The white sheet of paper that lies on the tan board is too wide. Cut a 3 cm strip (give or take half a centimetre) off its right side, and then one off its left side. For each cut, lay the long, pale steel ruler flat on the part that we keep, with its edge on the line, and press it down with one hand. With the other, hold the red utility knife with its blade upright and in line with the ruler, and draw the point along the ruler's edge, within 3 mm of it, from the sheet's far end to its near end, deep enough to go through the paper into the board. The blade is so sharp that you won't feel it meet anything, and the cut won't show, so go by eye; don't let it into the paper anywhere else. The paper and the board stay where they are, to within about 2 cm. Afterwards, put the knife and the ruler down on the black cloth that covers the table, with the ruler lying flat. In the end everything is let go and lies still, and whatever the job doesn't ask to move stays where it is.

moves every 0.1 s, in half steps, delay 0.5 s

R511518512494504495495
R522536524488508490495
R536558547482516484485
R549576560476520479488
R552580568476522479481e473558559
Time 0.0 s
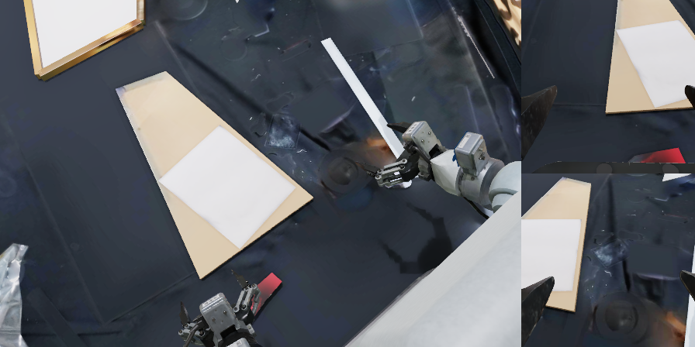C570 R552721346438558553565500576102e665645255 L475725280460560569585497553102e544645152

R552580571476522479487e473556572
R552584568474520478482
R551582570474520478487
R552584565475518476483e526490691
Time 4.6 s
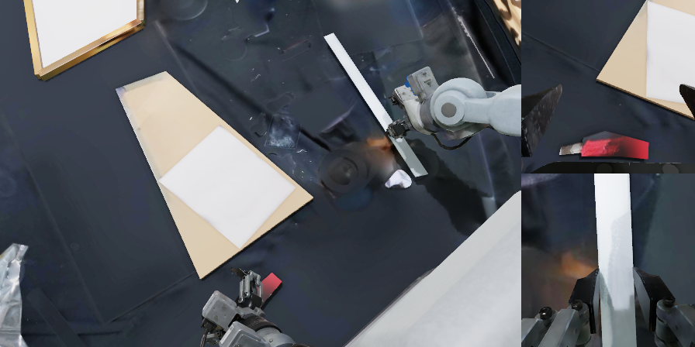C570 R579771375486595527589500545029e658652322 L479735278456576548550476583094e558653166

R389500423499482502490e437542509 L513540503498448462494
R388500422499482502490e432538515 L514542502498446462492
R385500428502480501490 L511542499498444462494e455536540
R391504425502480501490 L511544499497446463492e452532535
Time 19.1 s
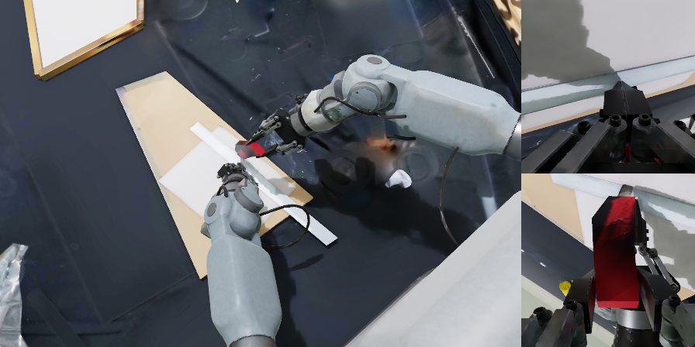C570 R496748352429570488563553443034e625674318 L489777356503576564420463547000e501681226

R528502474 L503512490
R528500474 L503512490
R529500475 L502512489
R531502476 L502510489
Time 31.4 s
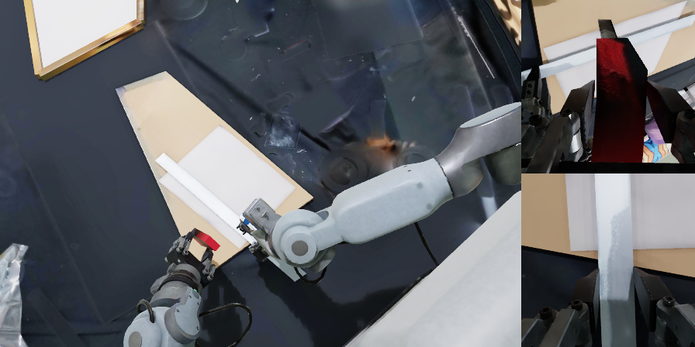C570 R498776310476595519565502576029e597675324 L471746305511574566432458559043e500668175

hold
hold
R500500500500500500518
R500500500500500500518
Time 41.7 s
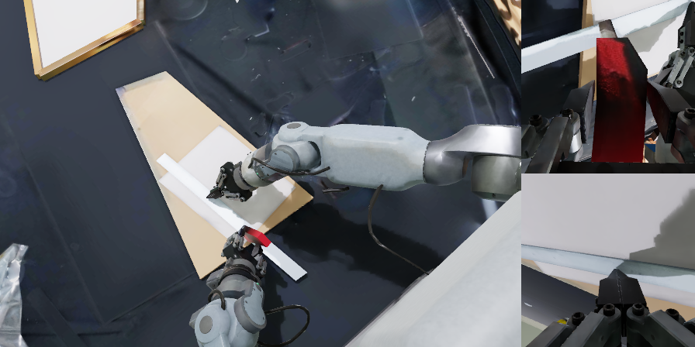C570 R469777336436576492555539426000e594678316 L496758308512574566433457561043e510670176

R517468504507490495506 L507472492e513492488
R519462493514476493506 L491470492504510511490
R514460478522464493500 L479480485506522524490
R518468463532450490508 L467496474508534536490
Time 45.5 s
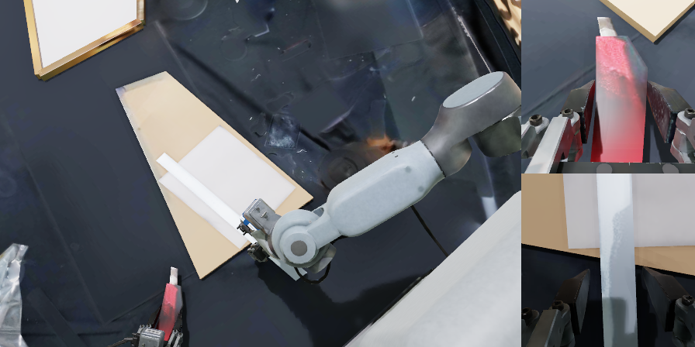C570 R499777310477595519565501576045e591670333 L452775273516557580598500481043e476657176

R502502501500500500486 L500502497500500500506
R502502501500500500486
R502500501500500500486
hold
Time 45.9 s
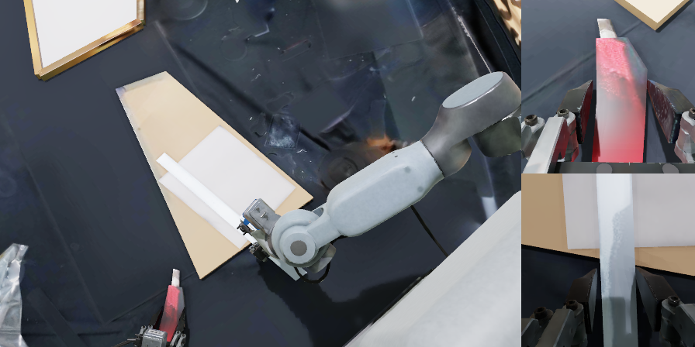C570 R499777310477595519565501576032e590670333 L453778273515558580598501481054e477659179

hold
hold
R505480507 L498476496
R511458512 L498454490
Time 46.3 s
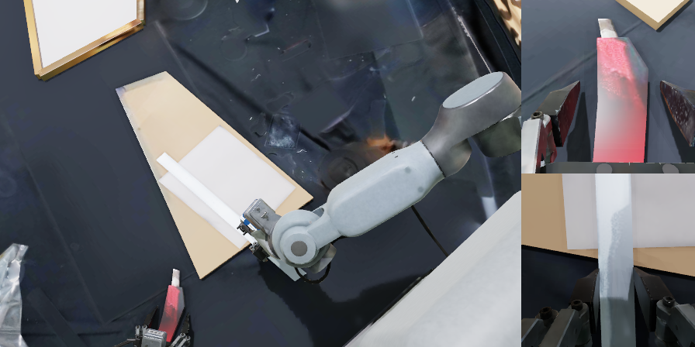C570 R499777310476595519565501576029e591669334 L452779273515558580598501481068e477659178

R524456531 L497436482500500500507
R535464546 L498428480500502500507e496448444
R559482569500502500490 L499416473500502500515e494436439
R569490580e587474530 L496408468503500500512
R578494588499504502490e595470524 L498424472503502500513
R580496585 L503444479500502500508
R574498579 L503470490500500500505
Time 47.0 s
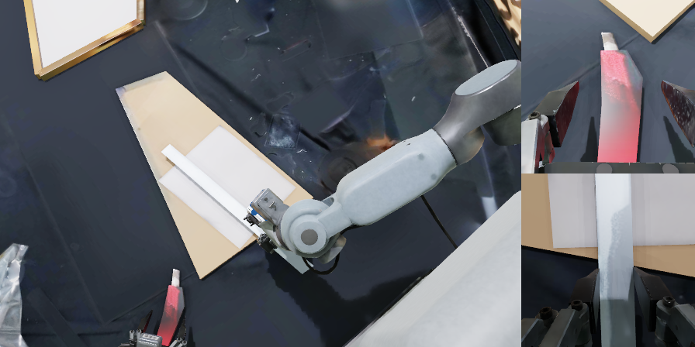C570 R504772315477595519566501575029e597667338 L451770270515558580598501481071e475651171

R569498580500502503490 L504490498
R550510561 L504498501
R535522546e528494495
R519534524e509510487
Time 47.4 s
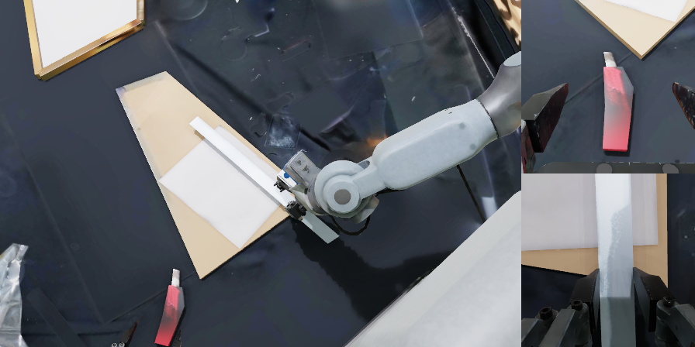C570 R520771332477596519567501574029e613661345 L450754264515558580598501481087e472639161

R520544517
R508530509
R499512502
R496504499
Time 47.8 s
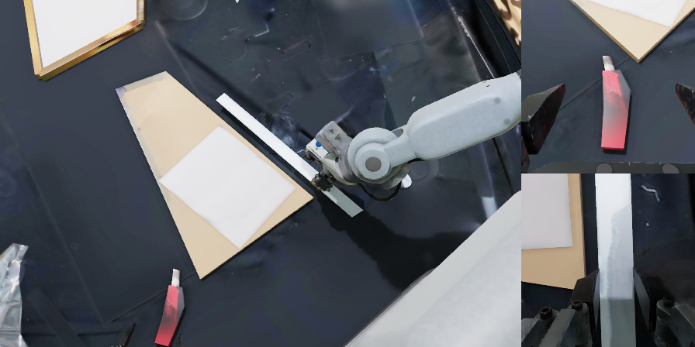C570 R533772346476595519568502574029e625653349 L451751263515558580598501481090e471635160

R496504499
R497504497500500500518
R495502496500500500518 Le507506498
R497500497500500500514 Le507506498
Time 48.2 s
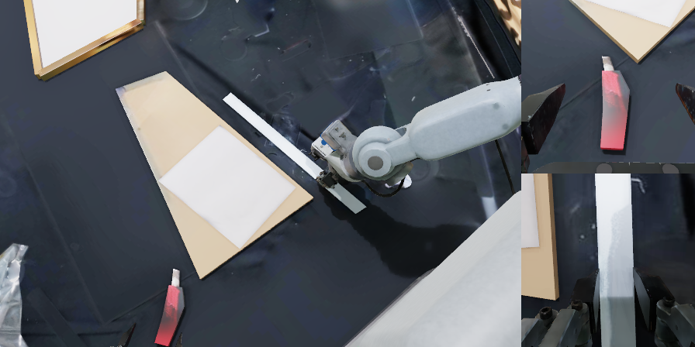C570 R536779349477595519568502573029e626655347 L451751263515558580598501481090e471635160

hold
hold
hold
hold
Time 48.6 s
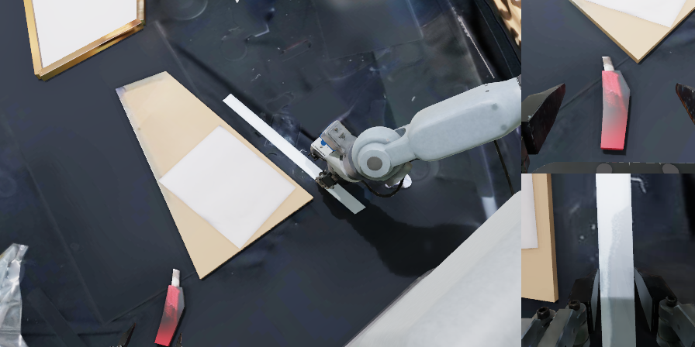C570 R536779349477595519568502573037e626655347 L450751263515558580598501481090e471635160

hold
hold
R497474500
R496446502
R486420507499500502526
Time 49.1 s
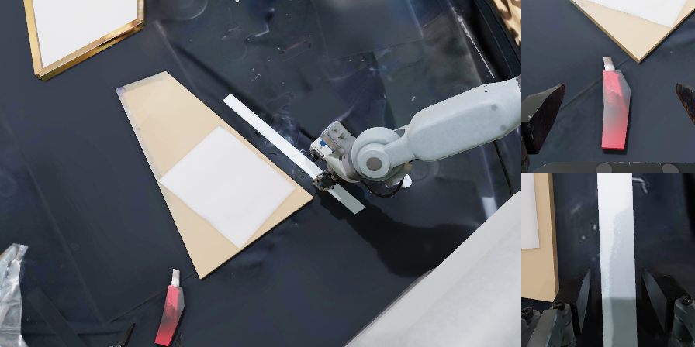C570 R536779349477595519568502573046e626655347 L450751263515558580598501481090e472636159

R480410512500500503526
R478420513500498503536
R481434510500498503523
R488462508502500501514
R493484502
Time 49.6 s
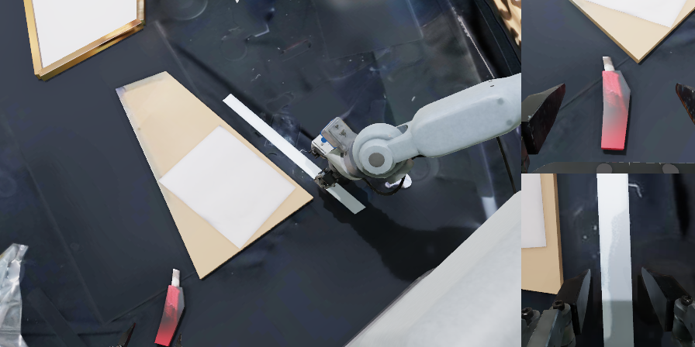C570 R536773349478596519568501573050e628653348 L451751263515558580598501481090e472636159

R498496499
hold
hold
hold
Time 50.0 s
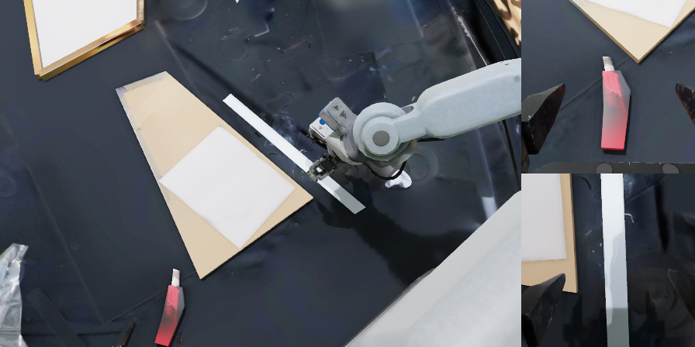C570 R533759351477595520568501573088e630648351 L451751263515558580598501481090e472636159

hold
hold
hold
hold
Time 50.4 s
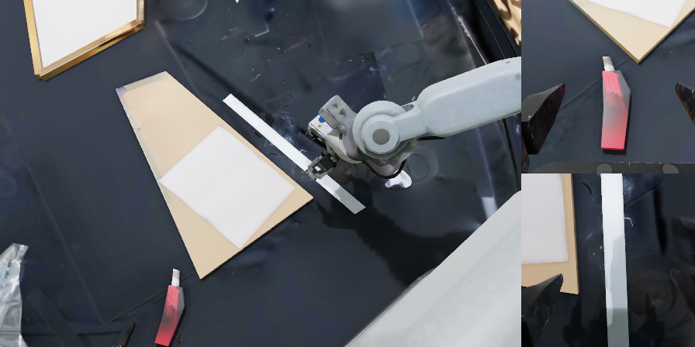C570 R533758351477595520568501573090e630648352 L451751263515558580598501481090e472636159

hold
hold
hold
hold
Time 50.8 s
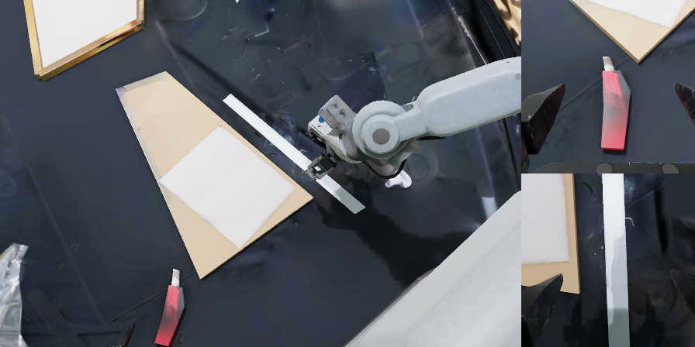C570 R533758351477595520568501573090e630648352 L451751263515558580598501481090e472636159

hold
hold
hold
hold
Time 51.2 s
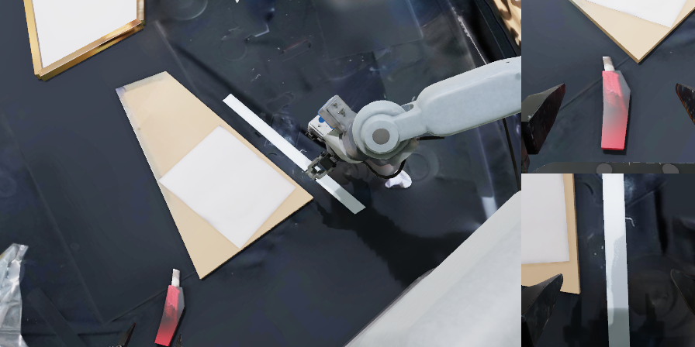C570 R533758351477595520568501573090e630648352 L451751263515558580598501481090e472636159

hold
hold
hold
hold
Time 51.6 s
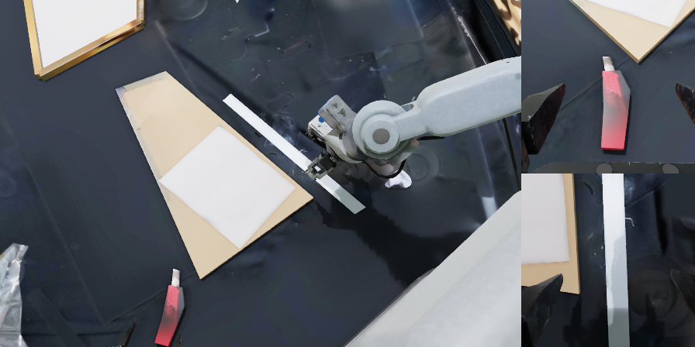C570 R533758351477595520568501573090e630648352 L451751263515558580598501481090e472636159

done
